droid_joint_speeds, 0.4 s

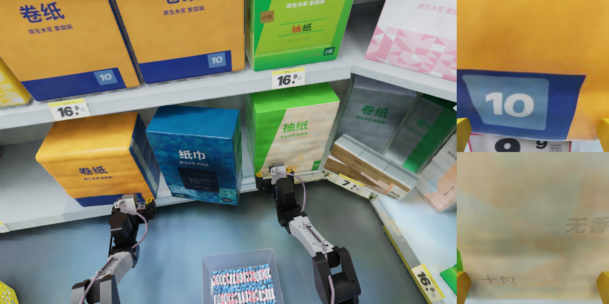R joints 21 132 101 19 8 1, 636 -92 50, 95 22 -22, 23 -97 0, 94. L joints 17 98 49 36 5 1, 479 439 44, 95 20 -23, 20 -98 0, 94. Camera 1 -20 936, 64 10 -76, 8 -99 -6

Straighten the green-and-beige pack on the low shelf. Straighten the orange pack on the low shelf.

[0.01, -0.15, -0.21, 0.08, 0.01, 0.01, 0.00, -0.04, 0.17, 0.22, -0.05, -0.04, -0.01, 0.00]
